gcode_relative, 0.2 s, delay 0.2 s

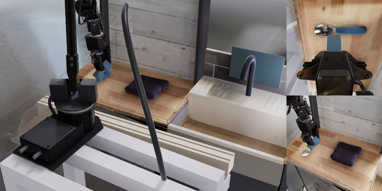R 277 124 78, 2 -15 -99, 99 11 1, 30. Camera -679 -615 708, 72 45 -53, 53 -85 0

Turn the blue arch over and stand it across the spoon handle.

G91 G1 X6.1 Y2.7 Z0.9 A8.1 B0.8 C0.3 S0.0
